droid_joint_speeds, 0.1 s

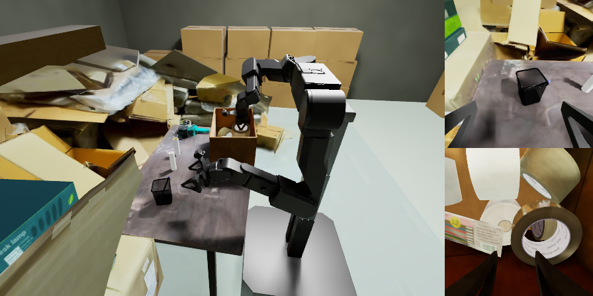R joints -72 50 109 -137 -82 -84 65, 267 -250 180, 2 -17 -98, 14 -97 17, 45. L joints -2 -4 2 113 5 0 -43, 444 224 198, 94 -1 -35, -1 -100 1, 99. Camera 216 869 793, 11 -82 -56, -99 -14 0

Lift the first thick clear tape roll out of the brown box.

[0.26, 0.06, -0.04, 0.20, 0.04, 0.16, -0.16, 0.54, 0.00, 0.00, 0.00, 0.00, 0.00, 0.00, 0.00, 0.01]
